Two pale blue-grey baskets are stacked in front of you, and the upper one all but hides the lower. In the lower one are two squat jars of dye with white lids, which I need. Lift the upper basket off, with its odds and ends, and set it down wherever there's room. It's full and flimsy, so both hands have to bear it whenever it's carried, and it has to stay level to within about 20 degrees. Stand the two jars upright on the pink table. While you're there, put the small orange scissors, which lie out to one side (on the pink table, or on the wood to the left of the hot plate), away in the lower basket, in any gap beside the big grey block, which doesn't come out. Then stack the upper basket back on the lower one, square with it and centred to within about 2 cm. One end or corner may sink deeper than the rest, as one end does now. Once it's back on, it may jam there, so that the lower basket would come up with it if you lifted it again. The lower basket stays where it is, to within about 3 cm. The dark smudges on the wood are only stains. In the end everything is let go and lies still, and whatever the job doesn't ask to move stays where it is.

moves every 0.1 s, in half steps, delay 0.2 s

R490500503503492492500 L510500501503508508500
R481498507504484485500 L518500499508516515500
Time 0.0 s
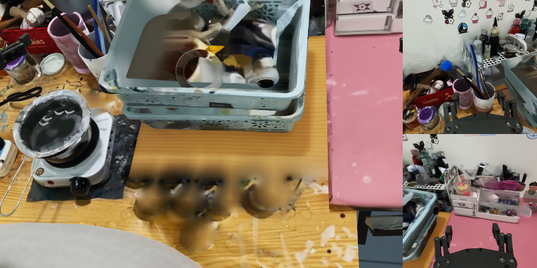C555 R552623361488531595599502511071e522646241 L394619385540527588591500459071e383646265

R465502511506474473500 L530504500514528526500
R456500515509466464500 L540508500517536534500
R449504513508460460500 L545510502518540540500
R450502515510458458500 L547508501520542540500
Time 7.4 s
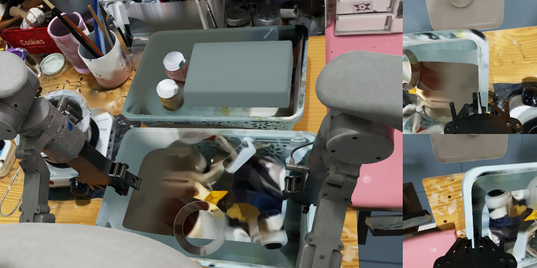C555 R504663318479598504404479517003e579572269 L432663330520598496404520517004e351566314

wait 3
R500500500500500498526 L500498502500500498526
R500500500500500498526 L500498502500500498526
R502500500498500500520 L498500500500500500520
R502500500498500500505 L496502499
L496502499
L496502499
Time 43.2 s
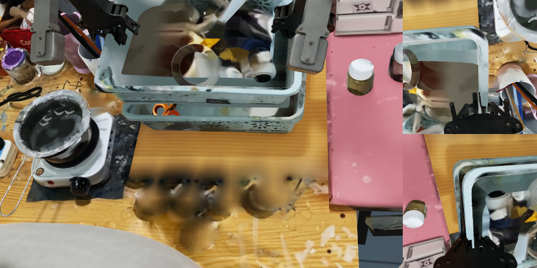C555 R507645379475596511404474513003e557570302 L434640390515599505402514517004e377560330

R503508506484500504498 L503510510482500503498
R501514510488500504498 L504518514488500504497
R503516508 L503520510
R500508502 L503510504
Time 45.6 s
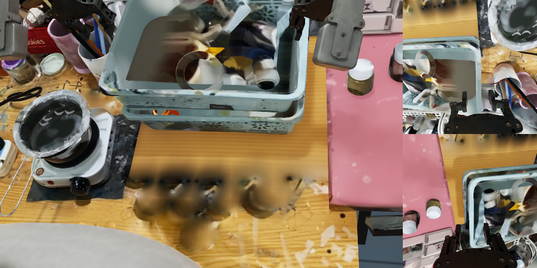C555 R514629369474596514405472512040e567562290 L431624383516598508402514517040e368550322

hold
hold
hold
hold
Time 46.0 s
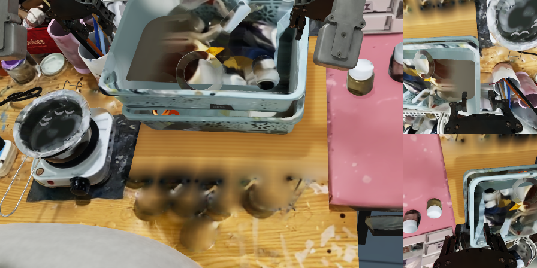C555 R514629369474596514405473512040e567561290 L431624383516598508402514517040e368549322

hold
hold
hold
hold
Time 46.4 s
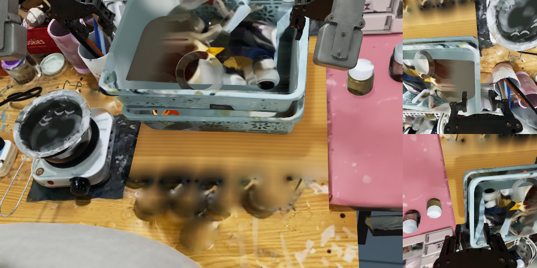C555 R514629369474596514405473512040e567561290 L431624383516598508403514517040e368549322

hold
hold
hold
hold
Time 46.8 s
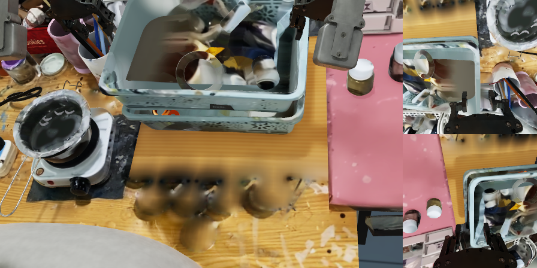C555 R514629369474596514405473512040e567561290 L431624383516598508402514517040e368549322

done
